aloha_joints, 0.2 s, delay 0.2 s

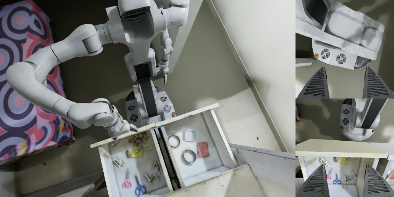R joints 34 -70 -109 -122 -10 43 74, 223 -210 236, 29 6 -96, -9 100 3, 119. L joints 155 -4 -4 -111 72 -6 -22, -214 184 -268, 37 -15 -92, -90 -31 -31, 119. Base. Camera 238 -87 1055, -22 6 -97, 28 96 0
[2.697, -0.064, -0.065, -1.934, 1.262, -0.113, -0.378, 0.99, 0.591, -1.230, -1.902, -2.122, -0.179, 0.754, 1.292, 0.99, 0.000, 0.000, 0.000]

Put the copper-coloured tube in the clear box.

[2.697, -0.064, -0.065, -1.934, 1.262, -0.113, -0.378, 0.99, 0.591, -1.230, -1.902, -2.122, -0.180, 0.754, 1.292, 0.99, 0.020, 0.002, -0.001]
